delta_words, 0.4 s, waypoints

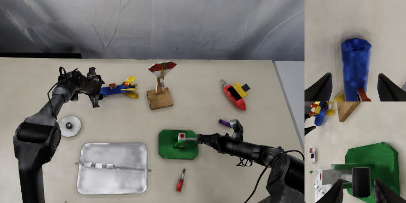R 238 833 299, -74 52 42, 57 82 0, 35. L -179 867 529, 31 87 38, -15 -35 92, 51. Camera 926, 4 88 48, 100 -4 0

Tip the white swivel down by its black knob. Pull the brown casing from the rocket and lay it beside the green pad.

R left 13 down 15 away 6 tipnear 1 tipright 1 open 1 L right 9 down 22 away 10 tipaway 0 open 1
